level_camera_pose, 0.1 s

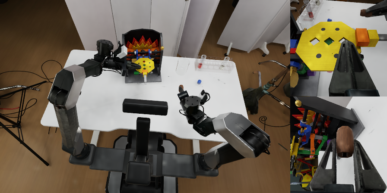R 192 718 451, -14 28 95, 43 88 -19, 22. L -29 633 535, 97 24 4, 4 -2 -100, 0. Camera 902, 1 87 50, 100 -1 0
R548679363486528595543588481022 L493658384597524504504498400000

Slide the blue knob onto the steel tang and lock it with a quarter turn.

R539676360480523595535592485000
